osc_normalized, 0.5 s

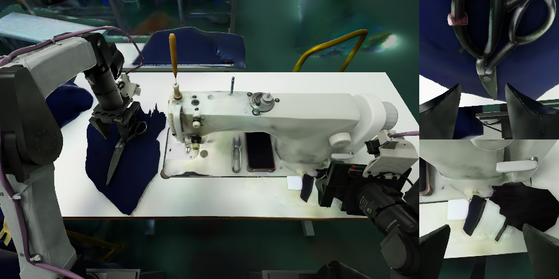R 210 -306 108, 80 -5 -59, -7 -100 -1, 87. L 371 258 51, -15 2 -99, -20 -98 1, 53. Camera 52 -19 558, 52 1 -86, 1 -100 -1

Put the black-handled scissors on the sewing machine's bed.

[-0.048, -0.108, 0.045, -0.014, 0.037, -0.001, -1.00, 0.000, 0.001, -0.001, 0.001, 0.000, 0.003, -0.19]
